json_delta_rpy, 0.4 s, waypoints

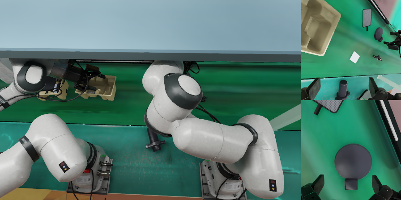R 540 -181 74, 0 0 -100, 90 -44 0, 89. L 337 285 235, 9 -70 -70, 36 -64 68, 89. Camera -106 -1 931, 46 4 -89, 4 -100 -3

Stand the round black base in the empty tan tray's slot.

{"right": {"position": {"x": 0.0, "y": 0.0, "z": -0.1}, "rotation": {"roll": 0.0, "pitch": 0.1, "yaw": 0.0}}, "left": {"position": {"x": 2.0, "y": -64.6, "z": -25.9}, "rotation": {"roll": 2.6, "pitch": -11.2, "yaw": -23.7}}}
